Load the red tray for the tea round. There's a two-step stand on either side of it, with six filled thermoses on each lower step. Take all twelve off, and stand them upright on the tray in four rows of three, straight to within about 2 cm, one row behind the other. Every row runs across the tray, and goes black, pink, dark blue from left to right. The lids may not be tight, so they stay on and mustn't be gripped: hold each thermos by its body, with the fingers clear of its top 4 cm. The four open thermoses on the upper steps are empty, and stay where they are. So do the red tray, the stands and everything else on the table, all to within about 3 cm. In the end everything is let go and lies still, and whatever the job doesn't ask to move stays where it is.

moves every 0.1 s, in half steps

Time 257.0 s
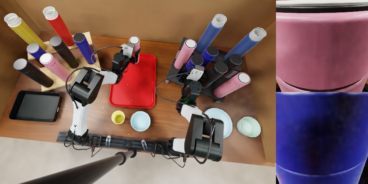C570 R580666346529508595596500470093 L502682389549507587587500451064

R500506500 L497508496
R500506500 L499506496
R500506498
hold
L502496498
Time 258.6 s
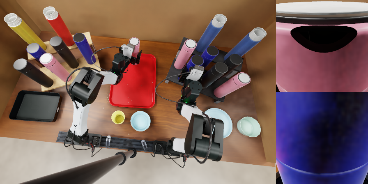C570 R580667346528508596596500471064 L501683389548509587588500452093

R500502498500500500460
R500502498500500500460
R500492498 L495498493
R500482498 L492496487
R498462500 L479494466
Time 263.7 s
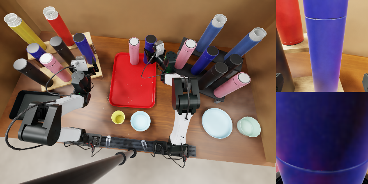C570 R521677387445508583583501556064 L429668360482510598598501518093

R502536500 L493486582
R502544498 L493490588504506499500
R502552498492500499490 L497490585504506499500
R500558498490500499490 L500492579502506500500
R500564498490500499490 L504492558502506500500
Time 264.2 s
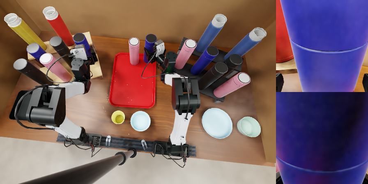C570 R521675387445505583583499556064 L426668377481509598598501519093

R502566498488500500490 L503490542504506499500
R502568498486500500490 L505492524504506499500
R500572498486500500490 L508494515
R500572498486500500490 L507494509
R502572498486500500490 L507490509
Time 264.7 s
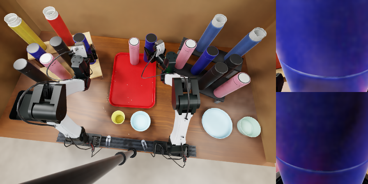C570 R521674387445503583583498555064 L426668380482509598598500518093

R502574498484500500490 L507490509
R500566498486500500490 L507490509
R499544496490500499490 L505494507
R501522496 L504498503
R501510496
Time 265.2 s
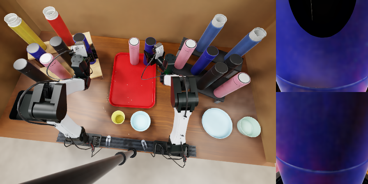C570 R521682387445508583583501556064 L427668381483508598599500517093

R499508496 L500496500
R500506498
hold
hold
hold
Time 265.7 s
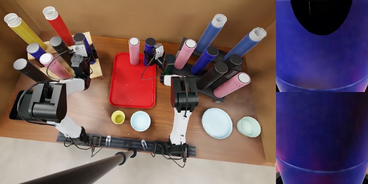C570 R521683387445509583583501556064 L427667381484508598599500516093

R500500500500500500525 L500498500500500500460
R500500500500500500525 L500498500500500500460
R500500500500500500521 L500498500500500500460
L500498500500500500460
L500498500500500500460
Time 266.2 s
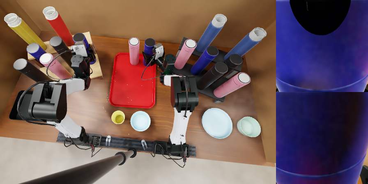C570 R521683387445509583583501556087 L427667381484508598599500516064

L500498500500500500460
R505498493 L500488500
R510498487 L500480500
R522496467 L502462500
R530488450 L505444495
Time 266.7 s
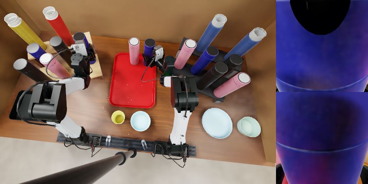C570 R522686383444510582583502556087 L427667381484511598599501516064

R552470433502508500500 L525438489504506499490
R567454423506514499500 L547432486510512499490
R583450412506526499500 L580426479514520498490
R595458407504536499500 L614422475516528498490
R605464406502546500500 L643430465516536498490
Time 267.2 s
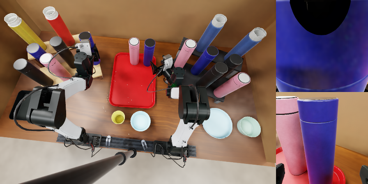C570 R535680365454509588589501546087 L438664379493514599600501507064

R613468407500552500500 L654446460514540498490
R617470408500558500500 L658470455512542496490
R621470410502562500500 L655488451510542497490
R623470407502564500500 L653504450508542497490
R625474407502564500500 L651524450504542499490
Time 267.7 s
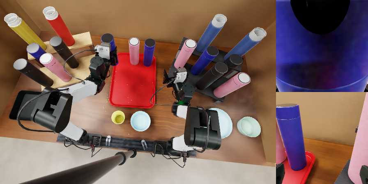C570 R556674345487509599599500514087 L470661373521508597598499479064

R627476405502564500500 L653544452500544502490
R626482403500564502500 L653550454498544502490
R624484401500562502500 L654542460500544502490
R621482404502560500500 L657526467504544499490
R610486413500554500500 L650506478509542495490
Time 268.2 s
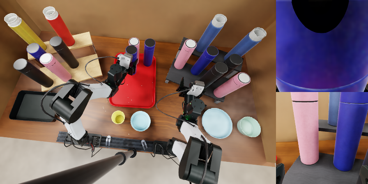C570 R579669326524508597597500476087 L500676365548514587588499452064

R599490423498548502500 L641498484511538494490
R580492435500540502500 L618496489511532494490
R565494445500532502500 L599496489509528495490
R547504462498524502500 L571488491509522495490
R535508471496518503500 L554478493509516495490
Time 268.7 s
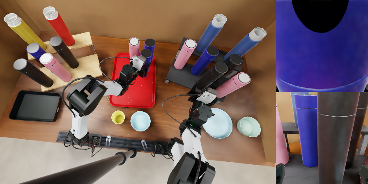C570 R592665315544507590590500456087 L519682364562513577578498437064

R522510481496512503500 L537470493509510495490
R516510486498508502500 L527466492509508495490
R511508489498506502500 L523468493510506497490
R509510491498506502500 L519470493510504497490
R507510491 L519470493510504497490
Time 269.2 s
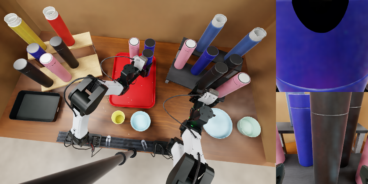C570 R594666314546507588589500454087 L521681364564512576577499436064

R507510491 L519472493510504497490
R507508493 L515474494508504497490
R505504495 L508482497506502497490
R503502496 L502490500
R502502498 L500492500
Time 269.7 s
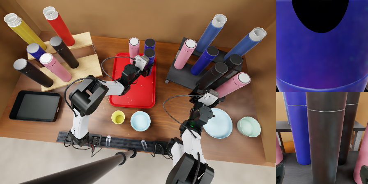C570 R594667313548508587588500452087 L523678364565509575575500434064

L500496500
L500496500
L500496500
L500496500
L500496500
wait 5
R505502507498500500506 L500504500
R508502515498500500506 L500510500
R521500534 L500520500
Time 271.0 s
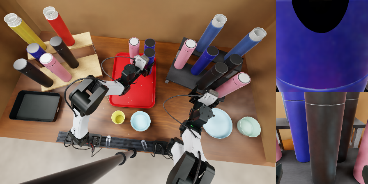C570 R595669314548511587588500452092 L523677364565507575575500434064

R533486552 L500532498
R546474573505500495500 L500542498494500503490
R551470582507500495500 L500548498493500505490
R547476579505500495500 L498544498495500505490
R542478571505500495500 L498540498494500503490
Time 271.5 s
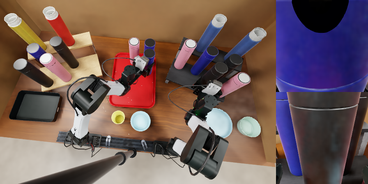C570 R603670327548512587588501452092 L523679364565506575576500434064

R531476554505500495500 L497536496494500503490
R524476541505500495500 L497538496495500505490
R514478526505500495500 L497534496495500505490
R511480519505500495500 L497534496495500505490
R508480515505500495500 L497532496495500505490
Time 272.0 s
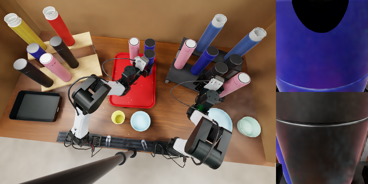C570 R606670331548512587587501451092 L523680364565506575576500434064

R506478515505498495500 L497532496495500505490
R506478513505500495500 L497530496494500503490
R506476515505498495500 L497520496
R506482511 L497512496
R503492508 L497508496
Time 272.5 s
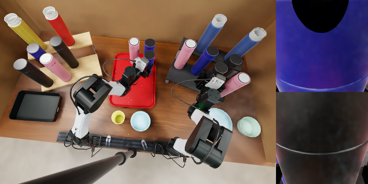C570 R607667333548509587587501451092 L523683364565507575575500434064

R500498502 L497508496
L497508496
L498506498
L498504498
hold
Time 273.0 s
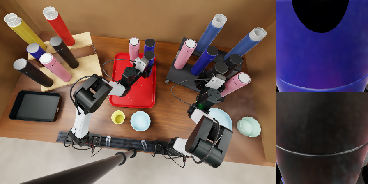C570 R607667333548509587587500451092 L523684364565508575575500434064

hold
hold
hold
hold
R500498500500500500460 L500500500500500500530
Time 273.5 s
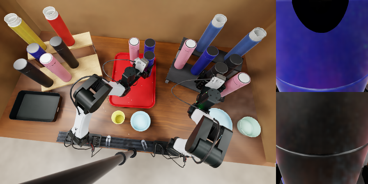C570 R607667333548509587588500452092 L523684364565508575575500434064

R500498500500502500460 L500500500500500500530
R500498500500502500460 L500500500500500502524
R500500500500502500460 L500506500
R500500500500502500460 L500506500
R500500500500502500460 L500506500
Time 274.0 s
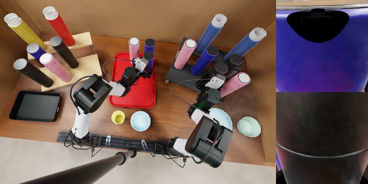C570 R607667333547509588588500452064 L523683364565507575575500434093

R500490500 L496502497
R502480498 L491498491
R499462496 L479494479498500502500
R496444497 L467488466
R472438500508500497490 L450472458500496500500
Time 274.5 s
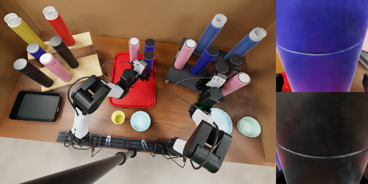C570 R606667333548515586587500451064 L520685360565512575575499434093

R448432507511498494490 L436462458500492500500
R411428512513496492490 L414460461500484500500
R388430511513498494490 L397462465500476500500
R370440505514500496490 L381468471500468500500
R367456497512504498490 L366472481502462500500
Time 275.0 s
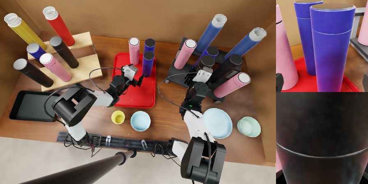C570 R583658338541512590591497459064 L504680348559514580580500440093

R366474491510508501490 L359474486502458498500
R371488487508510501490 L357478486502458498500
R375498484506512503490 L357478484504456497500
R377504484506512503490 L357480484504456497500
R378512490505510505490 L357482482504456497500
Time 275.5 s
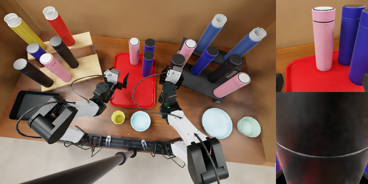C570 R549659338535511593593494465064 L478675344538512592592501461093

R376510496507510505490 L355484483504456497500
R374498506511508507490 L356490478502456498500
R370496511511506509490 L358494476502458498500
R372502523509504509490 L360494476502458500500
R371506533509502509490 L362494476502458500500
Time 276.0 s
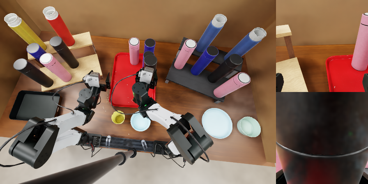C570 R518664341532510594595492469064 L451672339513509599599500487093

R378508556509500509490 L363494473502460500500
R382512572509496509490 L365494471502460500500
R391512591507494509490 L369494469502462500500
R392514599507490509490 L373494468502464500500
R395514609505486507490 L383496467500468500500
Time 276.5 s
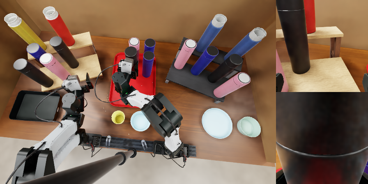C570 R495669359528509595596495472064 L422668333483506598598500517093

R396518616505482507490 L391498468498472500500
R413522618505482505490 L408498472498478500500
R431522620505480505490 L420498474498482500500
R461518606503484504490 L441500481498488500500
R478512594503484504490 L452498486498492500500
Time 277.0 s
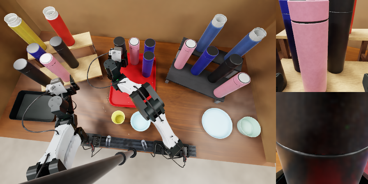C570 R480677382519510598598496481064 L403667327465507593594499535093

R485500567504486503490 L469498492
R486494546507488505490 L479494495498498500500
R485490526504490503490 L490490499
R488488514504492503490 L492486501
R491486509504494503490 L492484503
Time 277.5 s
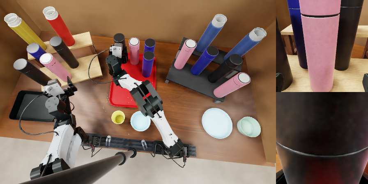C570 R479679388515510598599496485064 L400669326464510593593499536093

R493486509504496503490 L492484503
R495484509504498503490 L492484503
R495484509504498503490 L492486501
R497488506 L494486503
R499494504 L496490503
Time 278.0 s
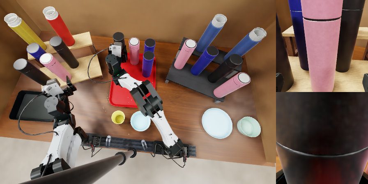C570 R478678389514509599599497486064 L400667326464509593593499537093

L498494502
hold
hold
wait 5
R500506500 L497498506
R500514500 L494498515
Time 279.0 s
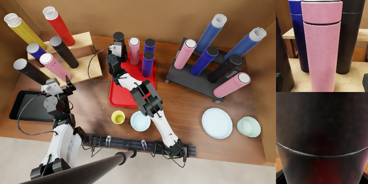C570 R478677389514508599599498487064 L399666327464507593593500537093

R500522500 L485498536
R502526500 L478504551
R502526500 L472510566
R502522498 L471512572
R502520498 L473506570
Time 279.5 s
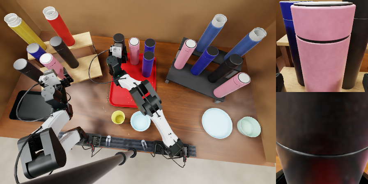C570 R478680390514508599599499486064 L394666338463507593593500537093

R502520498 L478506565
R502520498 L484506546
R502518498 L490506532
R502516498 L498508514
R502512498 L501506506
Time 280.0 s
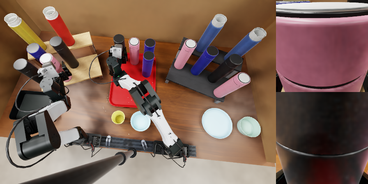C570 R478682390514508599599499486064 L391666348463508593593500537093

R502510498 L502506502
R504510497 L502506502
R502510498 L502506502
R504510497 L502506500
R502510498 L502506500
R502510498 L502504500
R502510498 L502504500
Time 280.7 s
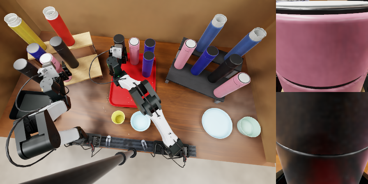C570 R478682390514508599599499486064 L390666348463508593593500537093

R502510498 L502504500
R502510498 L502504500
R502510498 L502504500
R502508498
R502504498
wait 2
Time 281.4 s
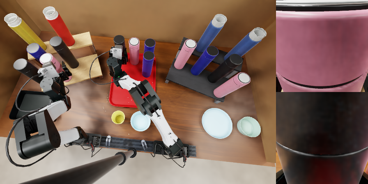C570 R478684389514509599599498486064 L390667348463508593593500537093

hold
hold
R500498500500500500516 L500502498500500500460
R500498500500500500516 L500502500500500500460
R500498500502500502514 L500504500500500500460
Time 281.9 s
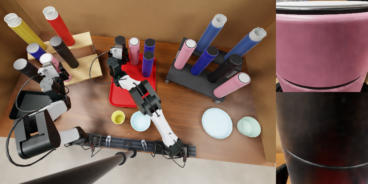C570 R478683389514508599599498486078 L391666348463508593593500537063

L500504498500500500460
L500504498500500500460
R500504500 L502504498498500500460
R499504490 L502498498
R497502480 L502492498
R498498456498502498500 L500474498
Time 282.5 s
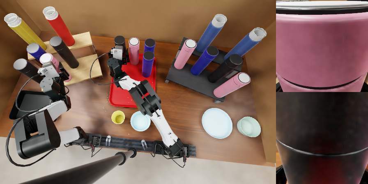C570 R479686388514509599599497486078 L391666348463508593593500537063

R500484436 L500458498
R512460420503508504500 L508450501502502500490
R521440411505514505500 L517442504508504501490
R547436399507522507500 L535438507510510503490
R570442388507528509500 L556432511512516502490
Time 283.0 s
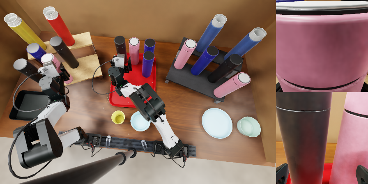C570 R483685374517511598598494483078 L393666347465515593594500535063

R593452381505534507500 L581426516515524504490
R605456379505536507500 L593420520519528504490
R620458387509534509500 L608418524520532501490
R630460396509532509500 L616420525518534502490
R639466409509530505500 L623422528518536500490
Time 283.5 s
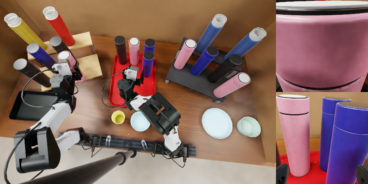C570 R507679350535510593594495465078 L416665350488518598599500512063

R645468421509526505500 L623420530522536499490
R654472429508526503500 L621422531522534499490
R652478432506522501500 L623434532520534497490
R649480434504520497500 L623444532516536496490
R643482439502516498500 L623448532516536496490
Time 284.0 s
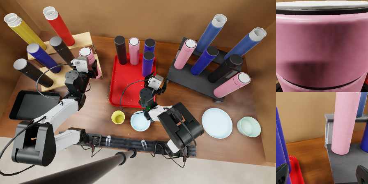C570 R540675335552506585586498448078 L442663355514516598599500486063

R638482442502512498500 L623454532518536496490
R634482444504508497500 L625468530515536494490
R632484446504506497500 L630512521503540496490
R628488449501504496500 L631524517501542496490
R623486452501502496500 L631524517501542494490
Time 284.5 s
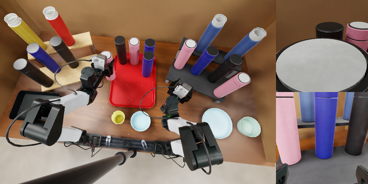C570 R574671321564504576576499435078 L467669359538514591592501461062

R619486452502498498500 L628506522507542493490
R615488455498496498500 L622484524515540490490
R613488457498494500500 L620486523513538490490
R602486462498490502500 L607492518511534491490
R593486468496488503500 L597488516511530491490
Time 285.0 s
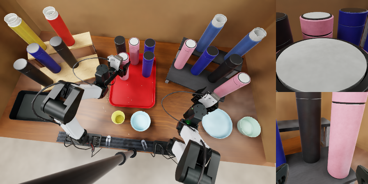C570 R605670307574507567567499426078 L489676363559511580580500441063

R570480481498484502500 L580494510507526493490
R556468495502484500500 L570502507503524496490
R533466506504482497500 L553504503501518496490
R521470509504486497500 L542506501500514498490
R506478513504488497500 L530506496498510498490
